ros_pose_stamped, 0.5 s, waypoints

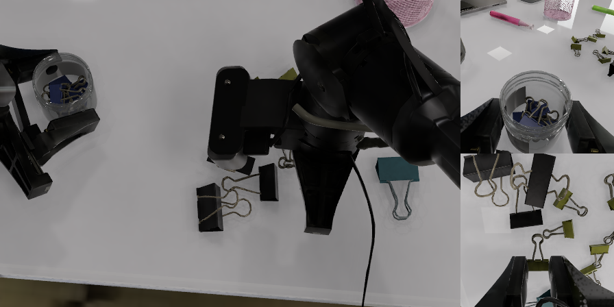R 297 -98 43, 0 -1 -100, 100 -6 0, 17. L 353 126 28, 50 -76 -41, -83 -56 2, 49. Camera 10 1 853, 34 -3 -94, 5 -100 5
right_pose: {position: {x: 0.2971, y: -0.0976, z: 0.0427}, orientation: {x: 0.727, y: 0.687, z: -0.001, w: 0.004}}
right_gripper: {position: 0.0171}
left_pose: {position: {x: 0.3529, y: 0.1262, z: 0.0280}, orientation: {x: 0.743, y: -0.388, z: 0.477, w: 0.263}}
left_gripper: {position: 0.0495}

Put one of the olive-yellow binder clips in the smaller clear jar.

right_pose: {position: {x: 0.2982, y: -0.0824, z: 0.0884}, orientation: {x: 0.725, y: 0.688, z: -0.005, w: 0.002}}
right_gripper: {position: 0.0120}
left_pose: {position: {x: 0.3528, y: 0.1263, z: 0.0278}, orientation: {x: 0.744, y: -0.388, z: 0.476, w: 0.264}}
left_gripper: {position: 0.0437}
